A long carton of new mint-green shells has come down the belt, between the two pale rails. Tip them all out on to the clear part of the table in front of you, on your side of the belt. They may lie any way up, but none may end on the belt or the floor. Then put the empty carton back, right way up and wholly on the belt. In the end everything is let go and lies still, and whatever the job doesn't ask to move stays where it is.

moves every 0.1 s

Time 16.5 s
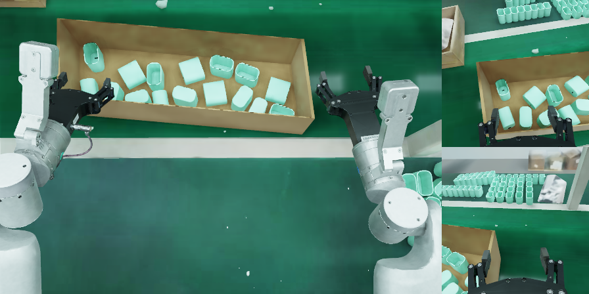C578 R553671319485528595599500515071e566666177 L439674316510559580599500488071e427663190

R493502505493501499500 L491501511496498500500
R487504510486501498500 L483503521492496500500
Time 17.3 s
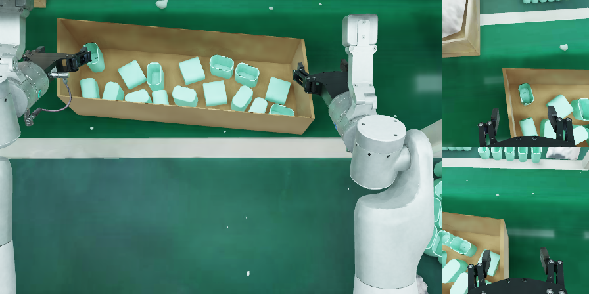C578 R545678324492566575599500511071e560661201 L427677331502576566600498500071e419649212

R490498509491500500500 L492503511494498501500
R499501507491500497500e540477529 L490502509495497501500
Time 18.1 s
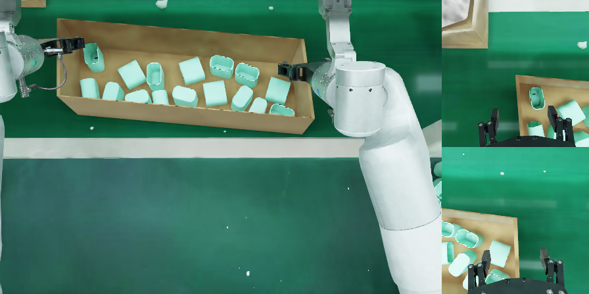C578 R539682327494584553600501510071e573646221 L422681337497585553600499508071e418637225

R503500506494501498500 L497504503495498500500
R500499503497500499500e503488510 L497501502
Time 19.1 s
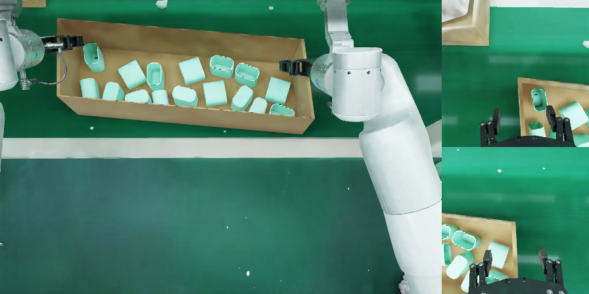C578 R539683329495587550600500509066e575641225 L421683338496587550600500509066e419633228

R500505504500501500491e512488505 L499505504501500500491
R498505504501500500491e514486506 L499505503500500500491e494493502
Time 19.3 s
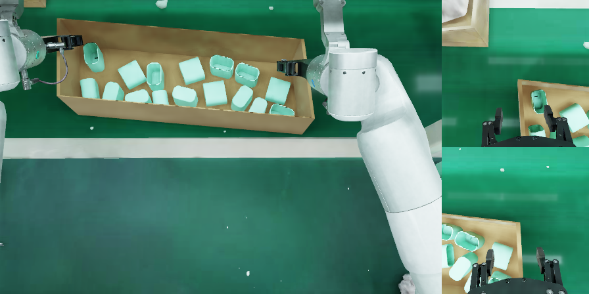C578 R538685329495587550600501509059e576640226 L422684339497586550600499509059e418632228

R506503506501500498491 L499505504500500500491e493491502
R503504505500500499491 L494505504501500502491
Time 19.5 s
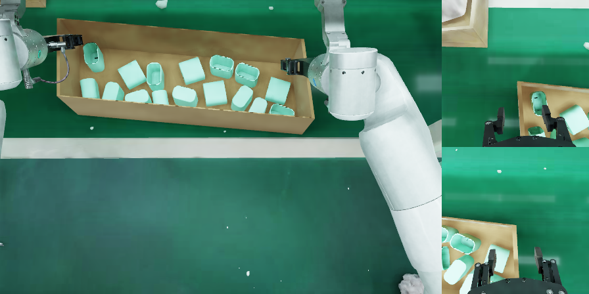C578 R539686330496586550600500509053e578638227 L421685340496586550600499509053e417631228

R501505505500500500491 L497506504501500501491
R499505504501500500491e507490505 L498506504500500500491
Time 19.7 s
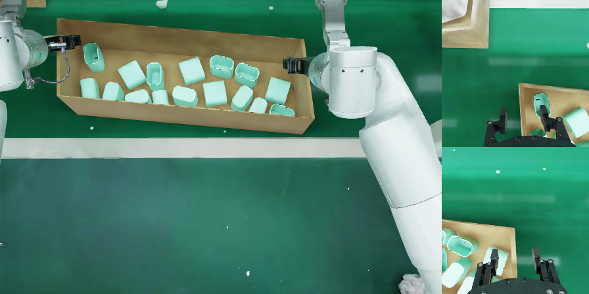C578 R538687331495586550600500509047e578637228 L420687340496586551600500509047e417630229

R498505504501500500491e508488505 L500506504500500500491
R504503505501500499491 L500504504500500500491
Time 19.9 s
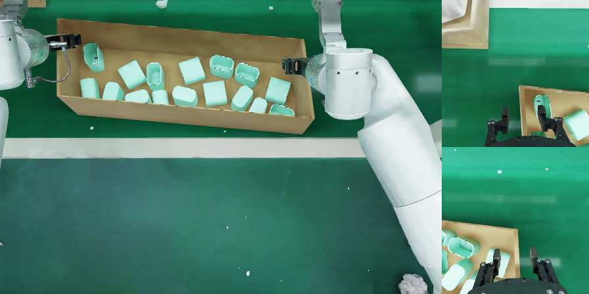C578 R538688331495586551600500509041e580635228 L420688341496586550600500509041e418629230

R502503504500500500491 L500505503500500500491e498494503
R501505504500500500491 L499504504501500500491e497493503
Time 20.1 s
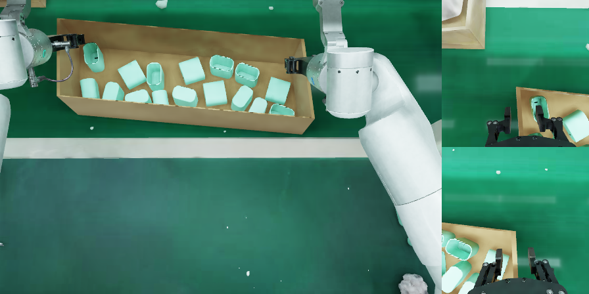C578 R538689332495586551600500509036e580635229 L422689342497586551600499509036e418628230

R500505505500501500491 L496505504501500501491
R498505504500500500491e501492505 L498506504500500500491
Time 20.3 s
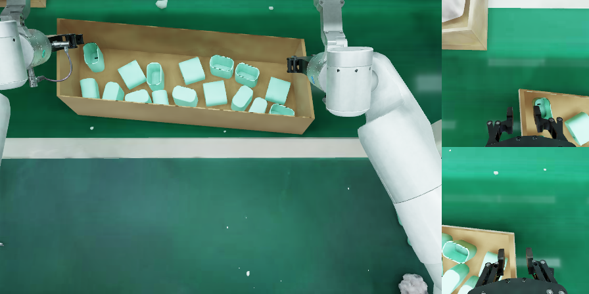C578 R538691333495586550600500509029e579634229 L420690343496586551600500509028e418627231

R497505504501500500491e502491505 L499506504500500500491
R502503505501500499491 L500504504501500500491
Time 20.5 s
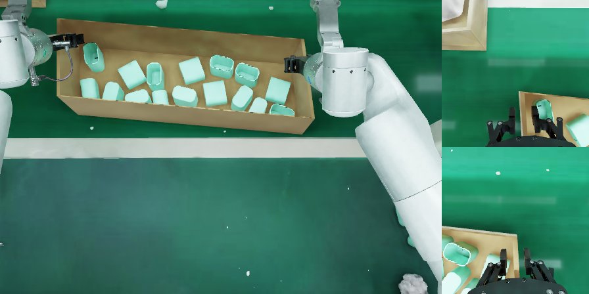C578 R538692334495586551600500509022e580633230 L420691343496586551600500509022e419627231

R501501502500500500491 L500502502500500500491
R500499501500500500491 L500501501500501500491
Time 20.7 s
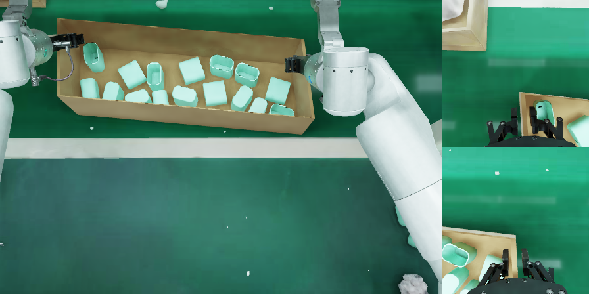C578 R538692334495586551600500509018e580632230 L420692344496586551600500509017e419626232

R499499501500500500492 L500499501500501500492
R499499501500500500493 L499500500500500500494
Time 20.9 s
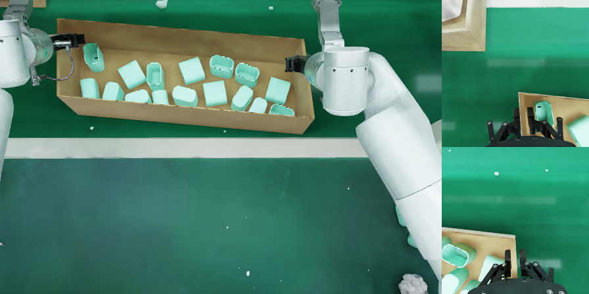C578 R539692334496586551600500509010e580632230 L420692344496586551600500508010e419626232

R499499500500500500495 L499500500501500500495
R499499500500500500495 L500500500500500500495
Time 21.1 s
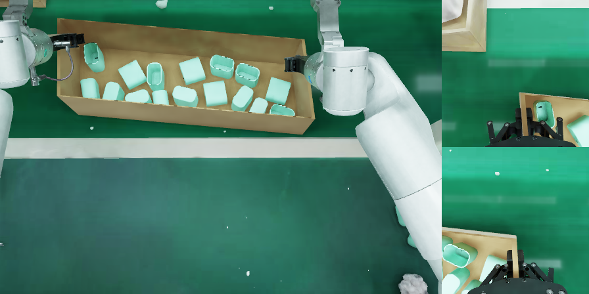C578 R538692334495586551600500509006e580632230 L420692344496586551600500508006e419626232

R500499500500500500495 L500500500500500500495
R500499501500500500495 L500500500500500500495
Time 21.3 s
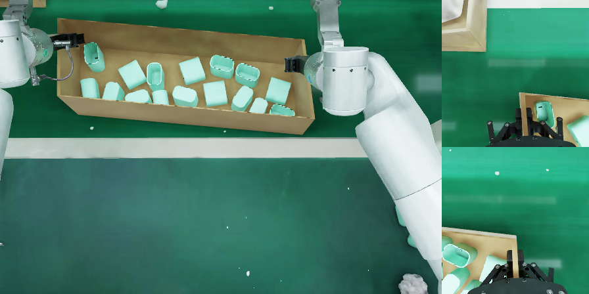C578 R538692334495586551600500509006e580632230 L420692344496586551600500509006e419626232

R500499501501500500495 L500500500500500500495
R500495500502500500505 L500495499502500500505
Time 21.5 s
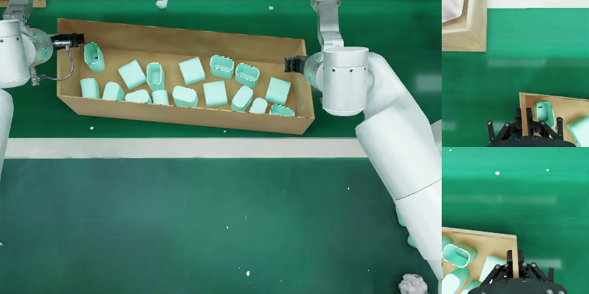C578 R538692334495586551600500509006e580632230 L420692344496586551600500509006e419627231

R500490499503500499500 L500491498503500500500
R501481495508500499500 L501482494508500499500
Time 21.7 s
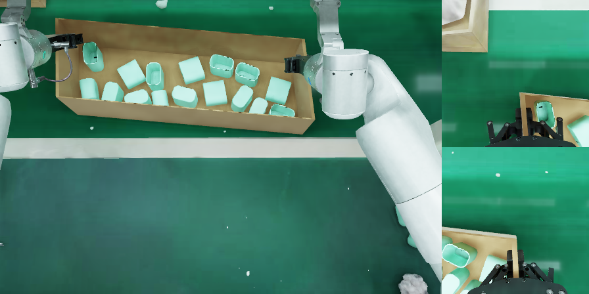C578 R538689333496584554600499509006e582633229 L420689343495584554600500509006e416629229

R502475492513500499500 L502475492513500498500
R504476489517499499500 L504477487517500498500
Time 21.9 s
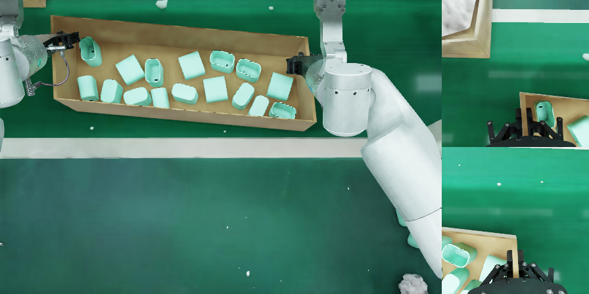C578 R538685332497580560600498509006e585634226 L420685342496580560600498509006e412633224

R506478488518499499500 L506478484518500498500
R510484487518498499500 L510483480518499498500
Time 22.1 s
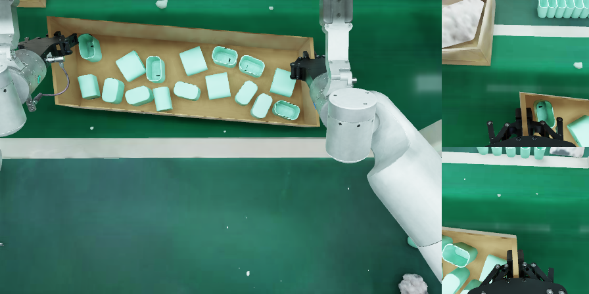C578 R540679330497568573599495509006e592636219 L422679339496568573599495510006e407640214

R513486489518498499500 L512485480519498499500
R517489489517497499500 L516490478518498499500
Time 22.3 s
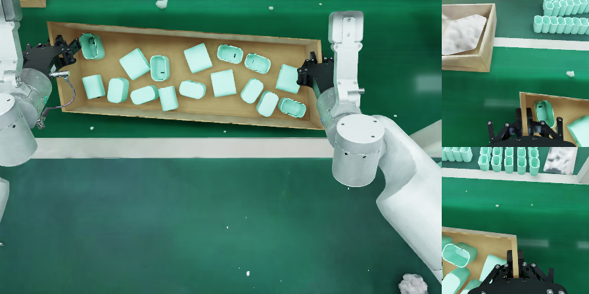C578 R543676328496557582599494510006e598637214 L424676335495557582599493511006e404645205

R518490489518497499500 L518490477518498499500
R519493488518497499500 L519493475518498499500
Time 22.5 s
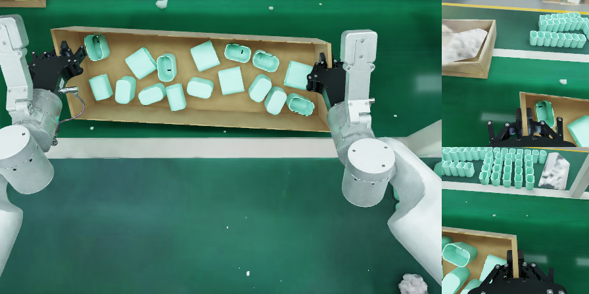C578 R546673327494545589599492511006e603636208 L428673331494545589599491511006e404649198

R519496487518497499500 L518495474518497499500
R518499486517497499500 L517498474518498500500
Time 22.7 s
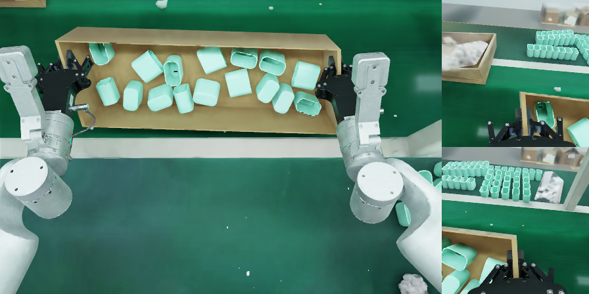C578 R550671324492532594599490512006e607635202 L431671326492532594599489512006e404652191

R516501485517498499500 L515501475518498500500
R512504483517499500500 L511504476517499500500
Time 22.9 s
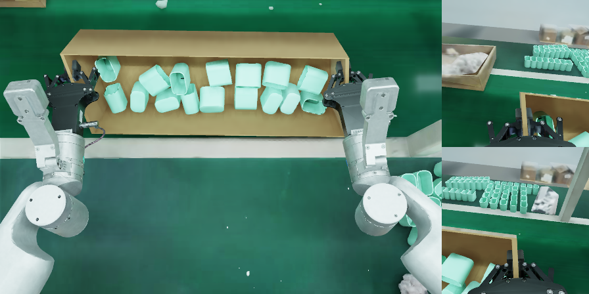C578 R552671322491519598599488512006e609636198 L434671321491519598599488512006e405654186

R509507482516499500500 L509505476516499500500
R506509482514499500500 L505508479514500500500
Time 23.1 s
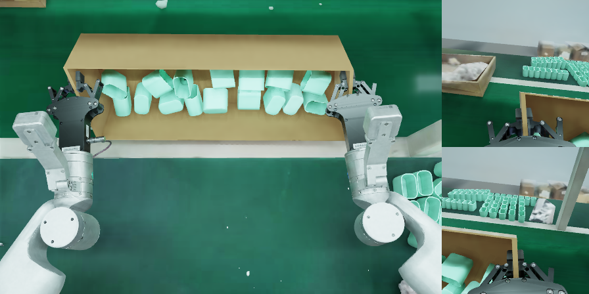C578 R554671318490507599598486511006e609637195 L436671316490507599598486511006e406656181

R504510483513500500500 L503509482513500500500
R501511478508501500500 L501509477508500500500
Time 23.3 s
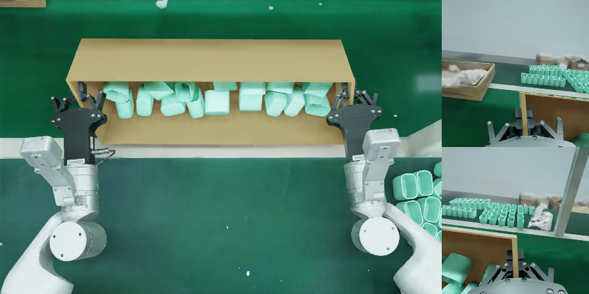C578 R554673314490498599598485510006e608639193 L436673312490498599598486510006e407657178

R501512472503502500500 L500511472504501499500
R501511468498502499500e506500480 L500509468498503499500
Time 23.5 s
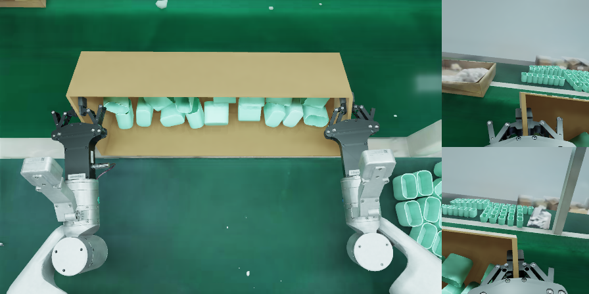C578 R554675308491497600598485509006e609640190 L436675307491498600598485509006e406656174

R503511467493503499500e509495479 L502509466493504499500
R503514468487504498500 L502509468488504499500
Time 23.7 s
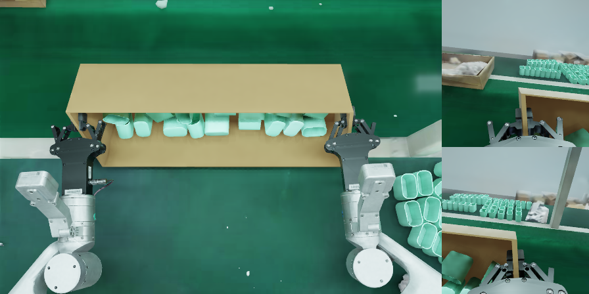C578 R554676302493503600599485507007e611638187 L436677300493504600598484507006e402653169

R503516471483505498500 L502512471484505498500
R502514476482505498500 L502511476483506499500
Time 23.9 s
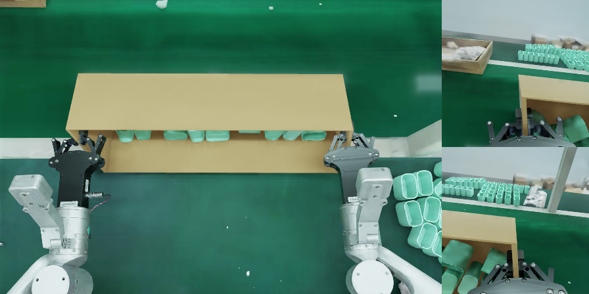C578 R555679297497515599599484505006e613636185 L436680295497516599598483506006e397649166

R502513479481505498500 L502510479483505499500
R502511482481504499500 L501509482482505499500
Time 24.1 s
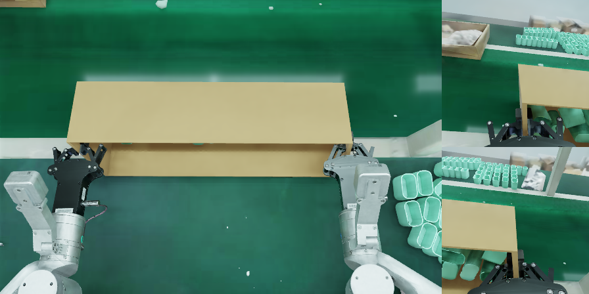C578 R555682293501529596599484504006e615634184 L437682291500530596598483505006e393645164

R501510485481504499500 L501508484482505500500
R500508488482504499500 L500506488482505500500e489488501
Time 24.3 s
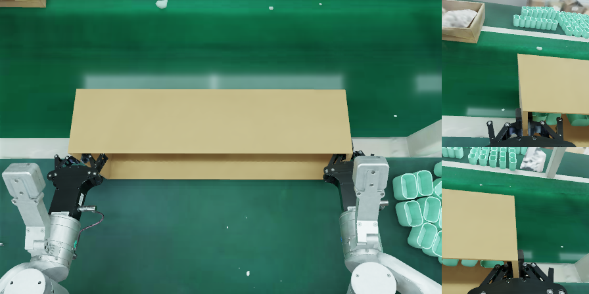C578 R556684289504543590599484503006e615633185 L437685288504543590598483504006e390642164

R499506491482504499500 L500505491482505500500e492491504
R499504494483504500500 L499504493483504500500
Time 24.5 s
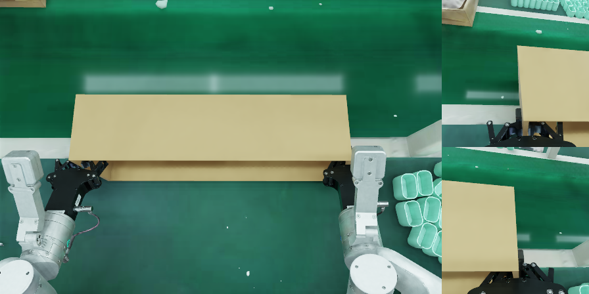C578 R556686287507555583599483502006e615633187 L438686286507555583598483503006e388640166

R499502497484503500500 L499502496485504500500
R499500499489502500500e493509505 L499499498489503501500
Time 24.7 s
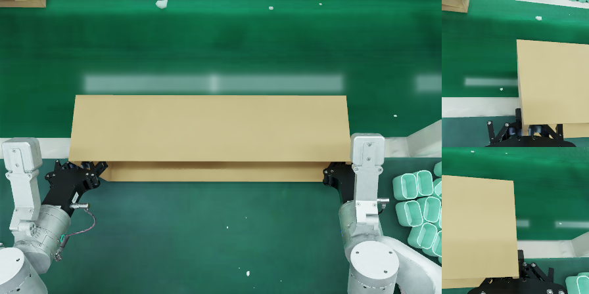C578 R556687286509564577599483502006e614634188 L438687285510563577598483502006e387639168

R498498500493501500500e493509502 L498498498493501501500
R499497496502501501500 L499496495502500500500
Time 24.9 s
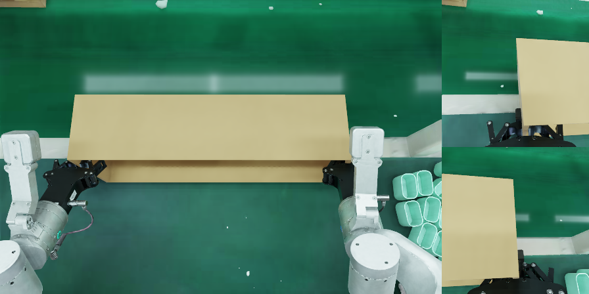C578 R555686286509566575599484502006e613635188 L437686284510565575599483502006e387639169

R500494494510499500500 L500494493510499500500
R501494487515499500500 L501494486514500500500
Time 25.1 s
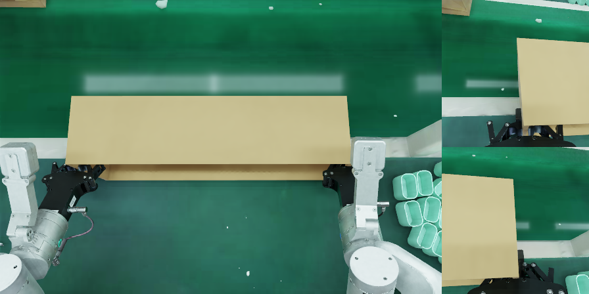C578 R555685285509561579599483501006e614634186 L437685284509561579599483502006e386638166

R501496481517500500500 L501495481516500501500
R501500476516500500500 L501499476517500501500
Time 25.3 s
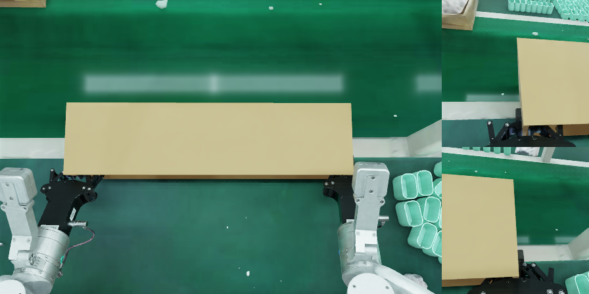C578 R555683282509546588599484499006e615633181 L437683280508546588599484499006e385635159

R501501474516500500500 L501501474517501500500
R501502472517500500500 L501502472517501500500
